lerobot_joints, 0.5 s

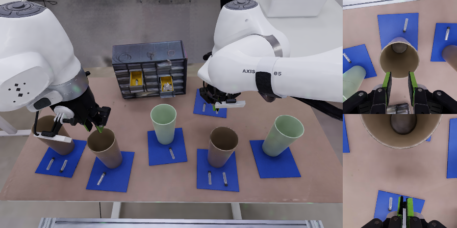R joints 49 -6 -17 -123 -2 118 -146, 440 -140 166, -1 0 -100, -1 100 0, 8. L joints -37 -37 7 -143 5 107 156, 320 237 227, 2 0 -100, 12 99 0, 27. Camera -2 1 717, 60 2 -80, 0 -100 -2
{"right_j1.pos": 49.4, "right_j2.pos": -5.6, "right_j3.pos": -16.6, "right_j4.pos": -123.3, "right_j5.pos": -1.7, "right_j6.pos": 117.6, "right_j7.pos": -145.8, "right_grip.pos": 9, "left_j1.pos": -36.9, "left_j2.pos": -37.3, "left_j3.pos": 7.1, "left_j4.pos": -142.6, "left_j5.pos": 5.3, "left_j6.pos": 106.5, "left_j7.pos": 155.6, "left_grip.pos": 32}

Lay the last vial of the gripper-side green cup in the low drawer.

{"right_j1.pos": 49.7, "right_j2.pos": 21.1, "right_j3.pos": -15.3, "right_j4.pos": -89.3, "right_j5.pos": 5.7, "right_j6.pos": 109.7, "right_j7.pos": -150.7, "right_grip.pos": 0, "left_j1.pos": -43.8, "left_j2.pos": -55.0, "left_j3.pos": 12.4, "left_j4.pos": -165.5, "left_j5.pos": 11.2, "left_j6.pos": 110.8, "left_j7.pos": 154.2, "left_grip.pos": 32}
